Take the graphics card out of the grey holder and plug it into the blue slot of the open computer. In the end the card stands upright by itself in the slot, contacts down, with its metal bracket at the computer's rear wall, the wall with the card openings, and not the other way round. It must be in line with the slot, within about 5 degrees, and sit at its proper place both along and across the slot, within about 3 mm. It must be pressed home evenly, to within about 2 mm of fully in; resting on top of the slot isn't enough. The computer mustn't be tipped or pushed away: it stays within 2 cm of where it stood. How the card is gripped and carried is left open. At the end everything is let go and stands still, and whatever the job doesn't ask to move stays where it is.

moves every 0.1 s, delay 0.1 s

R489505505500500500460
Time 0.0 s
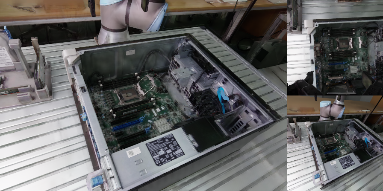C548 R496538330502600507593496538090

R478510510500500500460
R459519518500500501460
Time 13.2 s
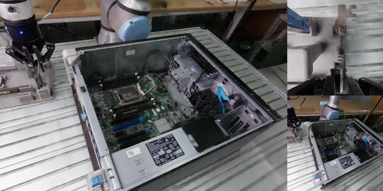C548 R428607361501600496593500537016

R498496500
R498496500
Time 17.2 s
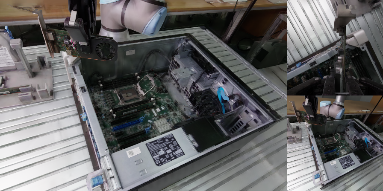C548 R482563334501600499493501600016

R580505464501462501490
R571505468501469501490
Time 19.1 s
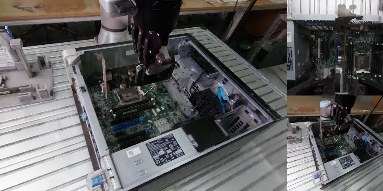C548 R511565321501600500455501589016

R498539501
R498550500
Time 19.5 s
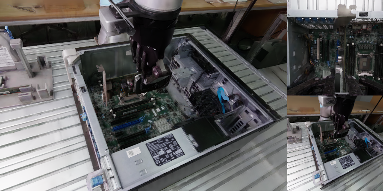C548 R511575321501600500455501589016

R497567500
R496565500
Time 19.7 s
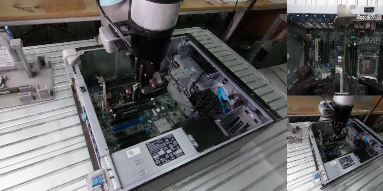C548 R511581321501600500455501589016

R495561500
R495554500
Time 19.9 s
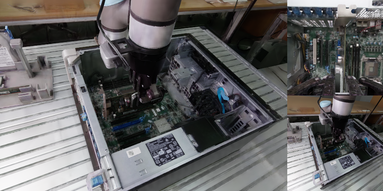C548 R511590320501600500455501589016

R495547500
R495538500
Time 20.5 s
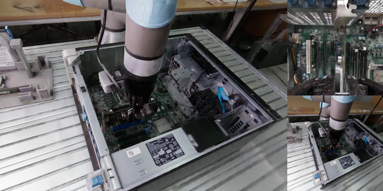C548 R509603320501600500455501589016

R498504501
R499503501
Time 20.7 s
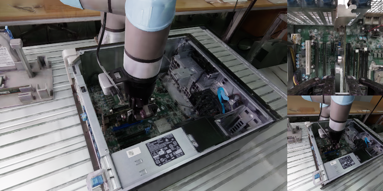C548 R509604320501600500455501589016

R499502501
hold
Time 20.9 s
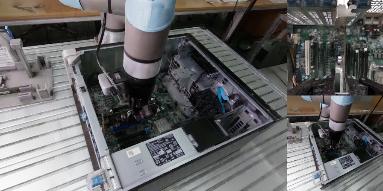C548 R509604320501600500455501589016

hold
hold
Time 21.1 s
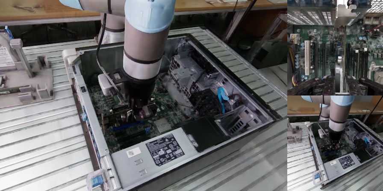C548 R509604320501600500455501589016

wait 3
R498500499
R496500498
R494501497
R493501496
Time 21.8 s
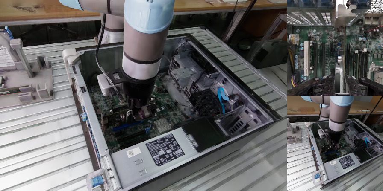C548 R508604320501600500455500589016

R492501495
R492501494
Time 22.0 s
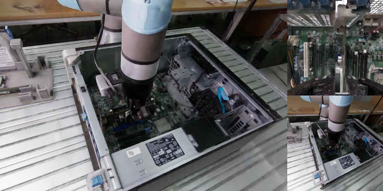C548 R508605320501600500455500589016

R494502495
R495502496
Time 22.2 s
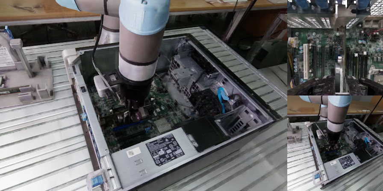C548 R507605319501600500455500589016

R497503497
R498502498
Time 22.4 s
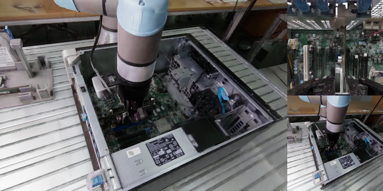C548 R506605319501600500455500589016

R499503498
R500503499
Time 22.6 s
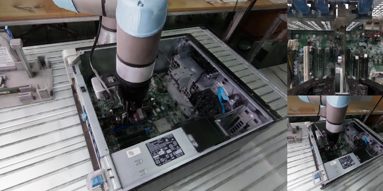C548 R506606319501600500455500589016

R500503499
R500503500
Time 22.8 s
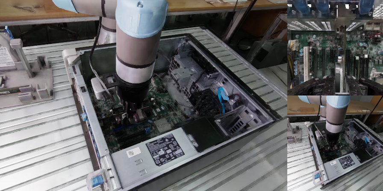C548 R506606319501600500455500589016

R500503500
R500503500
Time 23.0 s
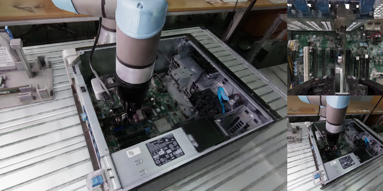C548 R506606318501600500455501589016

R500504500
R500504500
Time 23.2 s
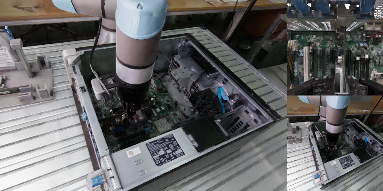C548 R506606318501600500455501589016

R500504500
R500504500
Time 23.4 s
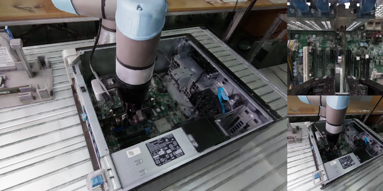C548 R506607318501600500455500589016

R500503500
R500503500
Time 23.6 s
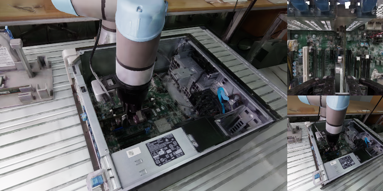C548 R506607318501600500455500589016

R500503500
R500502500
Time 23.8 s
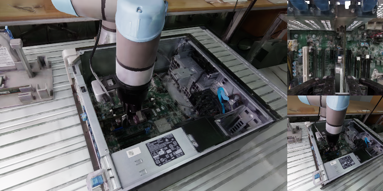C548 R506608318501600500455501589016

hold
R500500500
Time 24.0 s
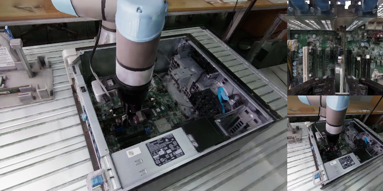C548 R506608318501600500455501589016

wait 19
R500501500500500500524
R500501500500500500524
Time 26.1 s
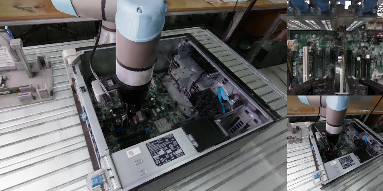C548 R506608318501600500455501589016

R500501500500500500524
R500500500500500500524
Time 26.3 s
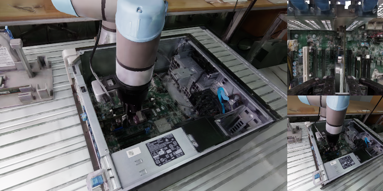C548 R506608318501600500455501589016

R500500500500500500523
R500500500500500500508
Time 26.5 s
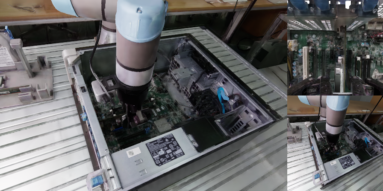C548 R506608318501600500455501589036

hold
hold
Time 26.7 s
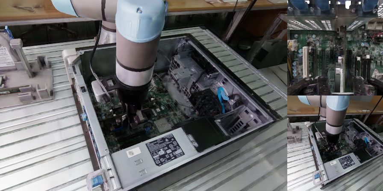C548 R506608318501600500455501589040

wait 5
R500491500
R500483500
R500467500
R501453499
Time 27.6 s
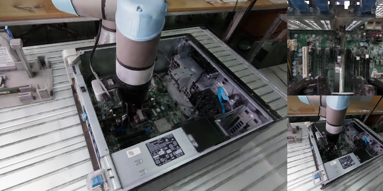C548 R506606319501600500455500589040

R504437501
R507425502
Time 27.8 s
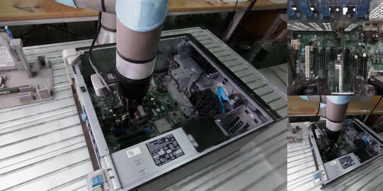C548 R506600319501600500455500589040

R510421504
R513420506
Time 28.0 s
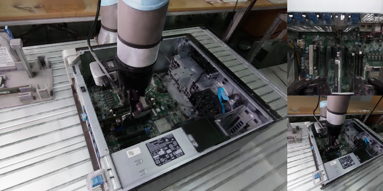C548 R506593319501600500455500589040

R513428506
R512437506
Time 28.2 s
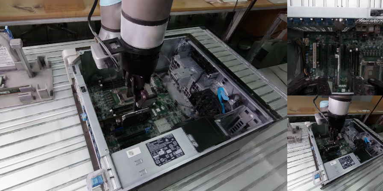C548 R508584319501600500455500589040

R509455505
R506471503
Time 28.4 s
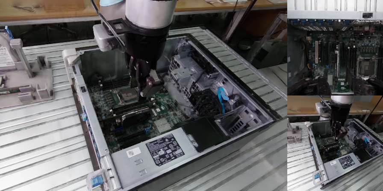C548 R509574320501600500455500589040

R504483502
R502491501
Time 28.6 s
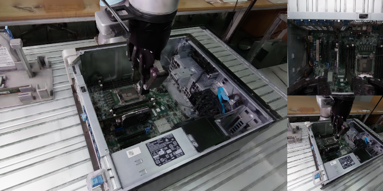C548 R510572320501600500455500589040

R501495500
R501497500
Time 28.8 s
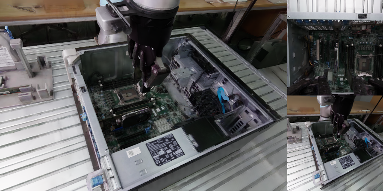C548 R510571321501600500455500589040

R501498500
hold
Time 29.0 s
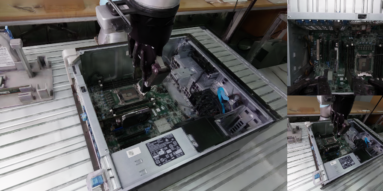C548 R510570321501600500455500589040

hold
hold
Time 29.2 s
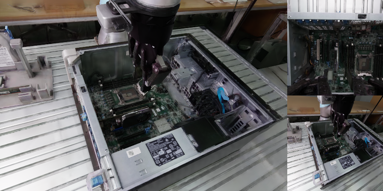C548 R510570321501600500455501589040

hold
hold
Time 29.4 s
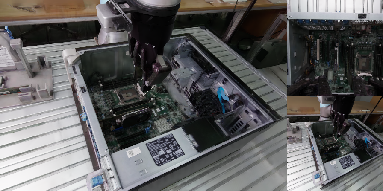C548 R510570321501600500455501589040

hold
hold
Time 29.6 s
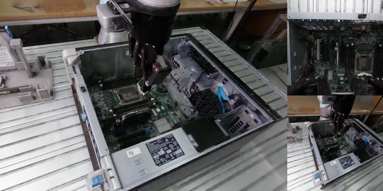C548 R510570321501600500455501589040

hold
hold
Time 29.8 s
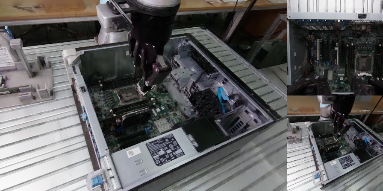C548 R510570321501600500455501589040

hold
hold
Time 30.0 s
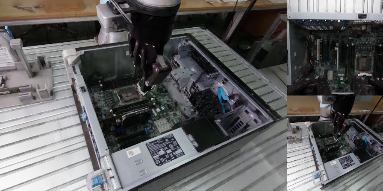C548 R510570321501600499455501589040

hold
hold
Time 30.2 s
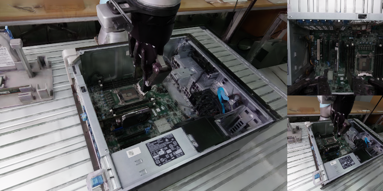C548 R510570321501600499455501589040

done
